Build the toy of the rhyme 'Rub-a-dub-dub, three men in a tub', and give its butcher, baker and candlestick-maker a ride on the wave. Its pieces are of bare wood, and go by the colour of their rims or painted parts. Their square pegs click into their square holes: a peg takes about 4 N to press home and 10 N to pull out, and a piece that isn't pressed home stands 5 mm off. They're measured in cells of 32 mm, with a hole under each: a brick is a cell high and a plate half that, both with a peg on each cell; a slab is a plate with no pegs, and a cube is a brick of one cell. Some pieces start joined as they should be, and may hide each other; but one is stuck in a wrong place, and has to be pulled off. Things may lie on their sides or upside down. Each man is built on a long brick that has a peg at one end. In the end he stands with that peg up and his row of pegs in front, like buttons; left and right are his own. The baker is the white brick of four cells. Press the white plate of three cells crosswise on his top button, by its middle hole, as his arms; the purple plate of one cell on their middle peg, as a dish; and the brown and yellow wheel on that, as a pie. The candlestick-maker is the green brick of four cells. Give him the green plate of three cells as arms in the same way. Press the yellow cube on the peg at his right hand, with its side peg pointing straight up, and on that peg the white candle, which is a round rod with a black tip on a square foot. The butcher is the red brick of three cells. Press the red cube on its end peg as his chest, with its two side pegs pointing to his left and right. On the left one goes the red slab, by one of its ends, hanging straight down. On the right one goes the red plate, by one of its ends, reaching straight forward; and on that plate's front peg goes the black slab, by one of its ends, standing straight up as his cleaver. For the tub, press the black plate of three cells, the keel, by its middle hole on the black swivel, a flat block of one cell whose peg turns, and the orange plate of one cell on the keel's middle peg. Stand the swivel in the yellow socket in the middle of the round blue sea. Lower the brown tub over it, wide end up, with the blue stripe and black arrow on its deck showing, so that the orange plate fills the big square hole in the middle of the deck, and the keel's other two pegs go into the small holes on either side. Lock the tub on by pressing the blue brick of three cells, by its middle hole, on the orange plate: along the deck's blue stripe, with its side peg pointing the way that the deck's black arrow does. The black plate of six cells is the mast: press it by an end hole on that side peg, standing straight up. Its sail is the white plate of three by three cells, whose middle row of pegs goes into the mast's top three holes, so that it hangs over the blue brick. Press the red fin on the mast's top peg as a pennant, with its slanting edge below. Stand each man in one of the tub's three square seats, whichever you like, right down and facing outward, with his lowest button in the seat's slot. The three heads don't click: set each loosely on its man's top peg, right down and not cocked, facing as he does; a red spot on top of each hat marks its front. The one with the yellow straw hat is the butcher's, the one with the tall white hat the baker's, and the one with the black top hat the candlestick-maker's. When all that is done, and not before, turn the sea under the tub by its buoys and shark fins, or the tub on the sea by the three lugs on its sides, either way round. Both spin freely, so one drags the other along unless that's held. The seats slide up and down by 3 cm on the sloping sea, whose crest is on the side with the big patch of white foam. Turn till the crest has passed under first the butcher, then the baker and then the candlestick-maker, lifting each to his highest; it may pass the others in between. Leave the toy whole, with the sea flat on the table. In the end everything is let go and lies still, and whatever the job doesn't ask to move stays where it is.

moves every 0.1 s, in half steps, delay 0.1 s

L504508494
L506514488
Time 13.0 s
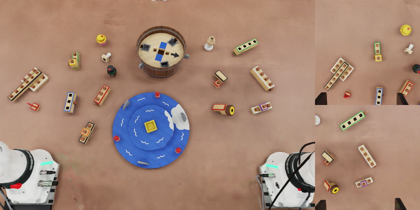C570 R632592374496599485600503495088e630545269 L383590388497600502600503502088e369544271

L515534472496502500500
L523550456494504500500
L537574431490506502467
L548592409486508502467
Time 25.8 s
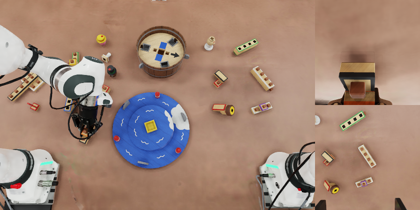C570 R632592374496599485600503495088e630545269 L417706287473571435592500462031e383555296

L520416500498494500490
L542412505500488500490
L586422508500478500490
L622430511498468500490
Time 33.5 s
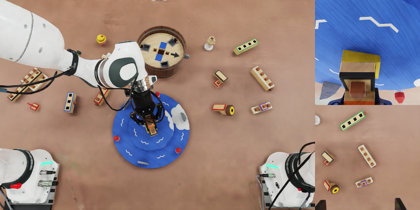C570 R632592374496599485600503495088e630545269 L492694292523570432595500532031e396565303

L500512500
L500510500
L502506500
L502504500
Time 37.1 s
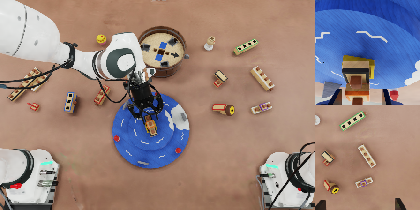C570 R632592374496599485600503495088e630545269 L491691299524570433595499533055e394565304

L488480500
L488480500
L490482500
L494486502
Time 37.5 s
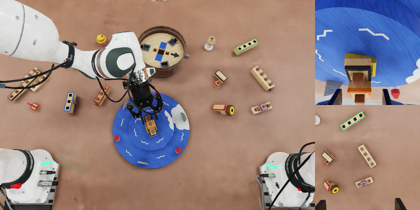C570 R632592374496599485600503495088e630545269 L490689299523569432595499532055e394564303

L496492500
hold
L498502496
L498504496
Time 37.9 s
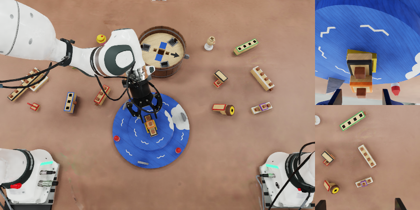C570 R632592374496599485600503495088e630545269 L490687299523570432595499531055e394563302

L498504496
L500504498
hold
hold
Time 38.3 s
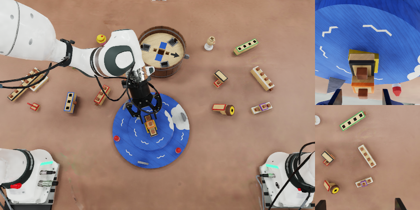C570 R632592374496599485600503495088e630545269 L489688299523570432595500532055e394563302

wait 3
L500496508
L498490514
L493480540504500500500
L489472562508500502500
L482464600518502504489
L477458627526504505489
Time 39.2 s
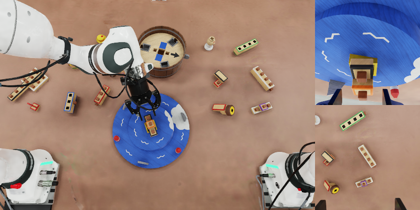C570 R632592374496599485600503495088e630545269 L488687304523572434595499532055e393562302

L473456647536506507489
L473456657542506507500
L473458661548506509500
L473462661550506511500
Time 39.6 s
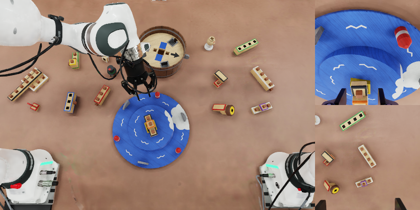C570 R632592374496599485600503495088e630545269 L484682326519584449595497530044e391560300

L477466663552506511500
L481470662554506511500
L483474660552506509500
L485478660550506509500
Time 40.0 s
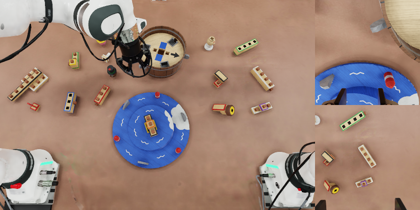C570 R632592374496599485600503495088e630545269 L478677351513595473596494527044e390558298

L487484646540506507500
L489490634534506505500
L496502612524504504500
L502514596518504504500
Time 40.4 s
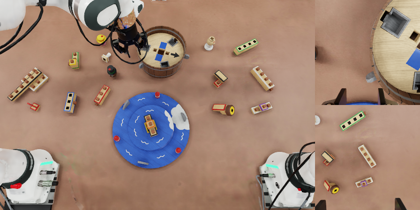C570 R632592374496599485600503495088e630545269 L473672372509599494597493523044e390558298

L511536572510502502500
L517554556506502502500
L521558538
L523556526
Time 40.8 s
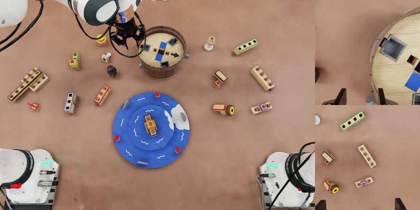C570 R632592374496599485600503495088e630545269 L472674381508600500597493522044e391560300

L522542520
L520528518
L516518518
L514514518
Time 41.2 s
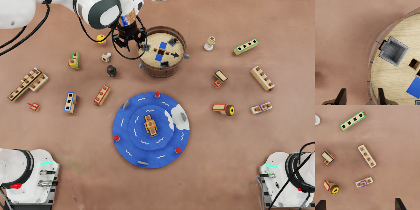C570 R632592374496599485600503495088e630545269 L473678381507600500597493522044e392563303

L514514516
L514516514
L512514510
L506510506
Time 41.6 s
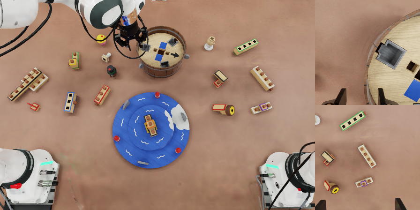C570 R632592374496599485600503495088e630545269 L474679383507600501597493521044e393564304

L502504504
hold
L496494498
L496494496
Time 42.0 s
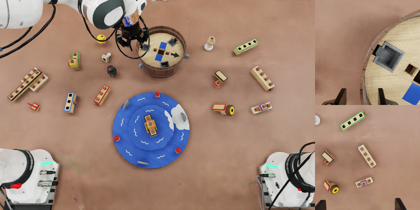C570 R632592374496599485600503495088e630545269 L475681384507600501597493521044e394565305

L496496496
L496496496
L496496496
L496496496
L496496496
L496496496
L498504496
L500514494
L502528494502500498500
L502540496
L504546496
L504542498
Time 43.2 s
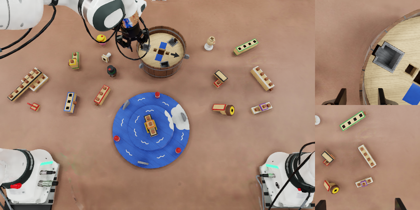C570 R632592374496599485600503495088e630545269 L475682384508600502597492521044e394565305

L506540500
L506536502
L506536504
L506532504
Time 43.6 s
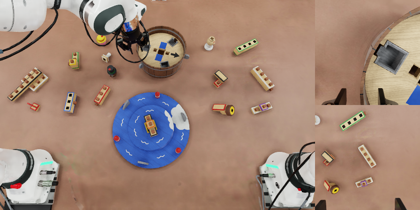C570 R632592374496599485600503495088e630545269 L475686383508600502597492521044e394566306

L506534504
L506534502
L506530502
L506524502
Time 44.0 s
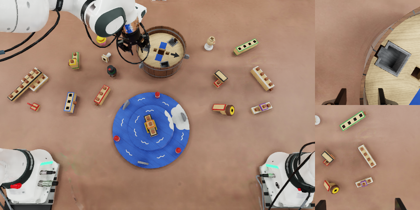C570 R632592374496599485600503495088e630545269 L475688383508600502597492521044e395567307

L506520502
L506516504
L506516504
L506516504
L504516504
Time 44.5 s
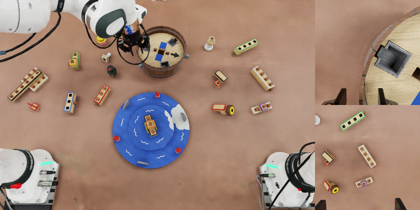C570 R632592374496599485600503495088e630545269 L475689383508600502597492521044e395568307

L504512502
L504506504
L504500504
L502496504
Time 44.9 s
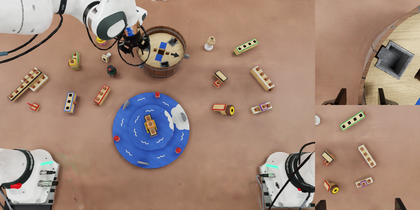C570 R632592374496599485600503495088e630545269 L475692383508600501597492521044e396569308

L502494504
hold
hold
hold
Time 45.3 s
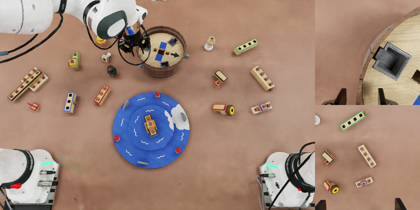C570 R632592374496599485600503495088e630545269 L476691384509600502597491521044e396569308

hold
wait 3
L498502498498500502460
L498500498498500502460
L500500500498500500460
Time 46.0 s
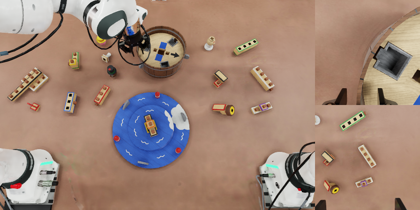C570 R632592374496599485600503495088e630545269 L476691384508600501597492521035e396569308

L502500500500500500473
L502500500500500500489
L502500500500500500494
L502500500500500500494
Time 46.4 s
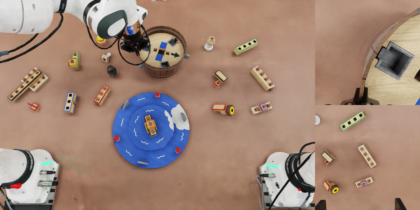C570 R632592374496599485600503495088e630545269 L476691383508600501597492522005e396569308

L502500500500500500494
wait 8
L500490500
L500480500
L500454500
L500426500
L498388490500510498494
L496354478502518498494
L491340450502532496494
